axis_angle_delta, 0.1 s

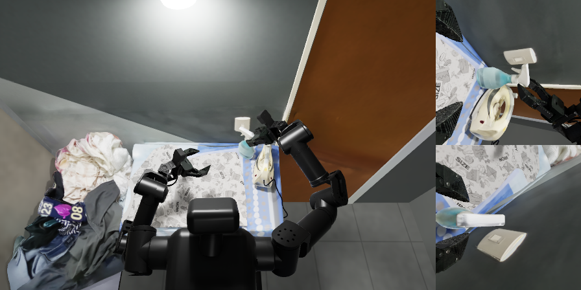R 593 -172 185, 37 55 -75, 82 -58 -1, 56. L 485 40 171, 54 -75 -38, -81 -59 0, 95. Camera -139 -36 1332, 51 2 -86, 1 -100 -2

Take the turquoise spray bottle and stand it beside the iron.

right position: 0.1 0.0 0.2; rotation: 0.32 -0.95 -0.07 0.4; gripper: 7.0
left position: 0.0 0.0 0.0
